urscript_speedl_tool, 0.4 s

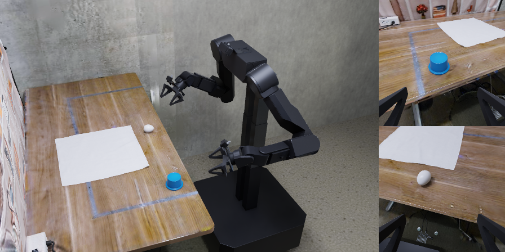R -127 1118 1896, -69 57 -45, -55 -1 83, 99. L 97 1122 1343, -94 34 5, 5 -1 100, 99. Base. Camera 1243, 0 56 83, 100 0 0

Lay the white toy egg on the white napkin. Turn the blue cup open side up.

speedl(in_tool([0.000, 0.000, 0.000, 0.00, 0.00, 0.00]), a=5) # right
rq_move(2) # right
speedl(in_tool([0.000, 0.000, 0.000, 0.00, 0.00, 0.00]), a=5) # left
rq_move(3) # left
set_base([0.047, -0.017, 0.000])
